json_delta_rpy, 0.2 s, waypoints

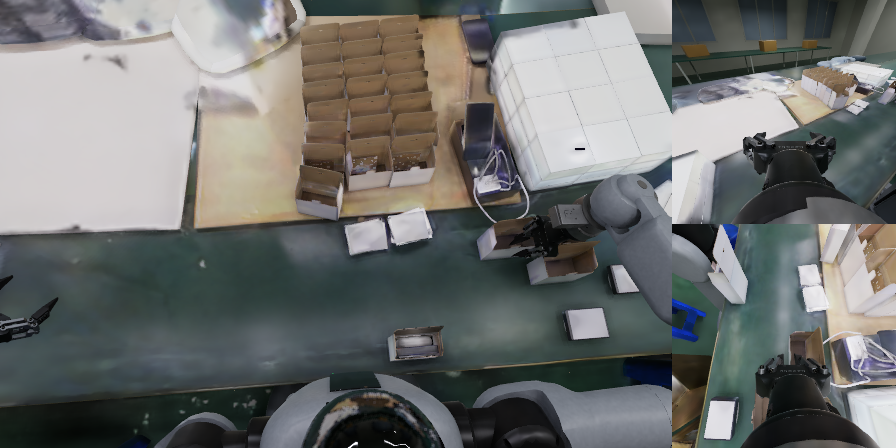R 344 -409 86, -2 34 -94, 100 2 -1, 25. L 306 584 257, 73 -40 -56, -48 -88 0, 102. Camera 96 24 1178, 30 -2 -95, -8 -100 0

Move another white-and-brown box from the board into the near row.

{"right": {"position": {"x": 2.4, "y": 6.4, "z": 47.9}, "rotation": {"roll": 0.0, "pitch": -0.5, "yaw": 0.1}, "grip": 0.25}}
